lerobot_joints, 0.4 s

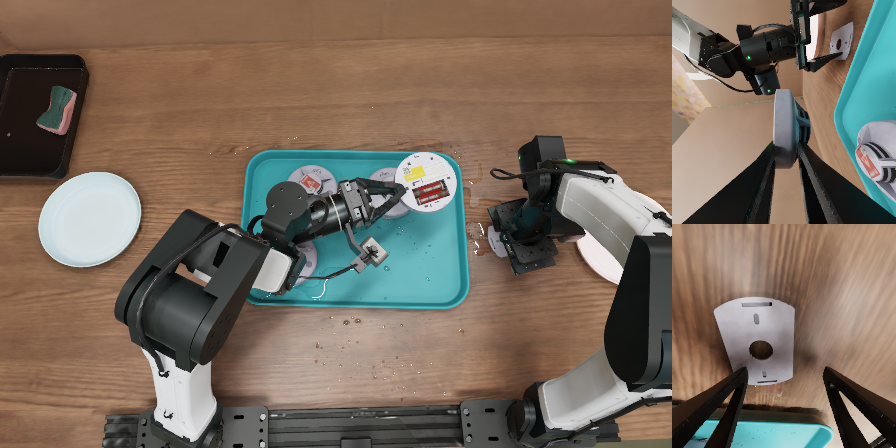R joints -3 105 59 -50 -1 74, 283 -268 21, -9 1 -100, -97 -22 8, 77. L joints -28 118 40 77 45 99, 344 -61 141, 31 -95 -1, 12 5 -99, 23. Camera 63 35 809, 33 0 -94, -3 -100 -1
{"right_j1.pos": -3.3, "right_j2.pos": 104.8, "right_j3.pos": 59.3, "right_j4.pos": -49.7, "right_j5.pos": -0.5, "right_j6.pos": 74.2, "right_grip.pos": 82, "left_j1.pos": -27.6, "left_j2.pos": 118.5, "left_j3.pos": 40.2, "left_j4.pos": 76.6, "left_j5.pos": 44.7, "left_j6.pos": 98.8, "left_grip.pos": 24}

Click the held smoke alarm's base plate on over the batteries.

{"right_j1.pos": -3.1, "right_j2.pos": 101.4, "right_j3.pos": 62.9, "right_j4.pos": -52.5, "right_j5.pos": 0.0, "right_j6.pos": 74.9, "right_grip.pos": 83, "left_j1.pos": -27.6, "left_j2.pos": 118.5, "left_j3.pos": 40.2, "left_j4.pos": 76.6, "left_j5.pos": 44.7, "left_j6.pos": 98.8, "left_grip.pos": 0}
